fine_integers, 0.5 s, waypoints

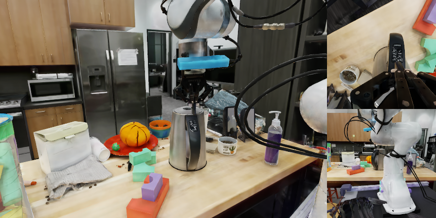R 393 60 240, -3 -2 -100, 57 82 -3, 0. Camera -25 515 408, 76 -60 -26, -62 -78 -2
39264,6000,23995,-9340,-29804,416,2

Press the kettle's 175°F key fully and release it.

38140,6218,22137,-9438,-29940,52,0
